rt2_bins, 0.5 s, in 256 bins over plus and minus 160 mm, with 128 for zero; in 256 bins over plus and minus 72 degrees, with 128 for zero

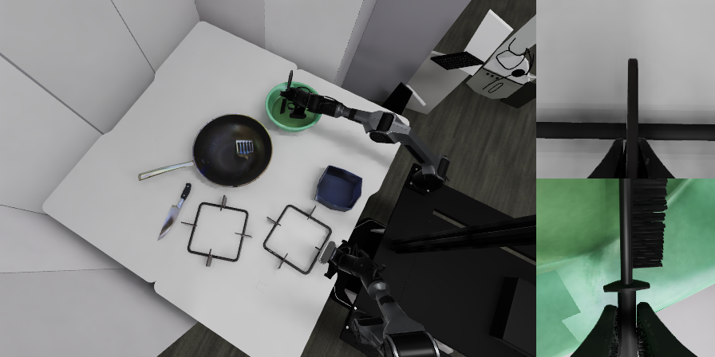R 662 -358 103, 68 -38 -63, 70 59 40, 11. L 207 163 51, 45 -2 -89, -3 -100 1, 4. Camera 375 299 1095, 16 -26 -95, -86 -51 0

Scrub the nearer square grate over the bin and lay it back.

0 128 128 128 128 128 128 255 138 129 163 127 112 128 255
